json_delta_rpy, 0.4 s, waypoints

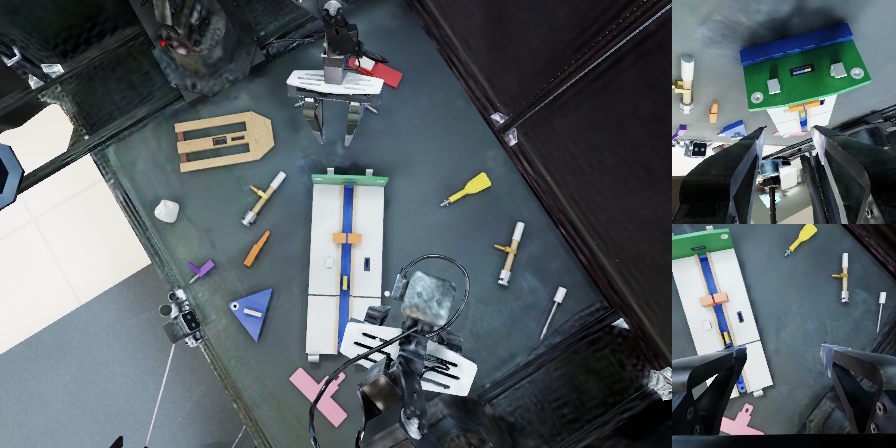R 44 -173 282, 40 16 -90, 64 -75 15, 65. L 107 134 146, -29 -53 -80, 74 -65 16, 34. Camera -4 -55 863, 5 8 -100, 85 -52 0

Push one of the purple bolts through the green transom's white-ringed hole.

{"right": {"position": {"x": 0.4, "y": 0.2, "z": -0.1}, "rotation": {"roll": 0.2, "pitch": 0.2, "yaw": -0.1}}, "left": {"position": {"x": -0.3, "y": 1.9, "z": 2.2}, "rotation": {"roll": -5.4, "pitch": -27.2, "yaw": -35.8}}}
